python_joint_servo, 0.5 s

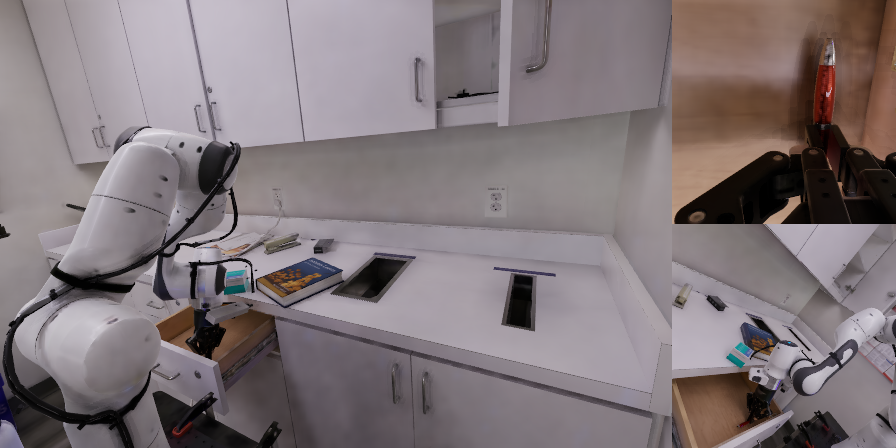R joints -1 35 31 -134 -20 150 -45, 351 281 -133, -25 1 -97, -97 0 25, 11. Camera -167 -535 492, 83 49 -27, 48 -87 -10
arm.servo_j([-0.010, 0.610, 0.544, -2.332, -0.349, 2.612, -0.782])
arm.gripper.move(0.011)

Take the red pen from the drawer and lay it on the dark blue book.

arm.servo_j([-0.211, 0.132, 0.800, -2.459, -0.062, 2.468, -0.962])
arm.gripper.move(0.000)
